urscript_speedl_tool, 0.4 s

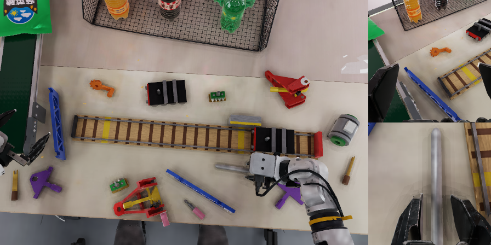R 167 836 99, -60 80 10, 16 0 99, 28. L -324 658 172, 45 39 80, 83 14 -54, 82. Camera 850, 0 97 26, 100 0 0

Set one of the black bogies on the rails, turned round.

speedl(in_tool([0.007, 0.002, -0.079, 0.00, 0.00, 0.00]), a=5) # right
rq_move(169) # right
speedl(in_tool([0.000, 0.000, 0.000, 0.00, 0.00, 0.00]), a=5) # left
rq_move(0) # left
